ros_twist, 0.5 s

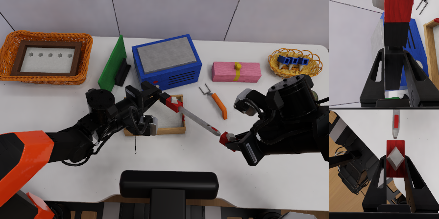R 180 -146 224, 16 51 -85, 68 -68 -28, 20. L 333 32 149, 65 -71 -27, -40 -3 -91, 22. Camera 18 8 744, 41 0 -91, 4 -100 2

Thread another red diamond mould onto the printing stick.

right_twist: {linear: {x: 0.000, y: 0.000, z: 0.000}, angular: {x: 0.00, y: 0.00, z: 0.00}}
right_gripper: {position: 0.000}
left_twist: {linear: {x: -0.011, y: -0.014, z: 0.006}, angular: {x: 0.00, y: 0.00, z: 0.00}}
left_gripper: {position: 0.000}
